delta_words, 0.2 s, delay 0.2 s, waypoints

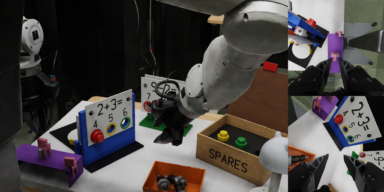R 41 495 844, -46 76 46, -6 -54 84, 44. L -274 469 818, 10 99 -3, -32 0 -95, 19. Camera 611, 0 42 91, 100 0 0

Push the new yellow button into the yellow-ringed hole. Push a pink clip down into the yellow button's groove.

R right 21 up 5 away 6 tipaway 3 ccw 6 tipright 6 open 1 L up 1 away 2 tipaway 1 close 1
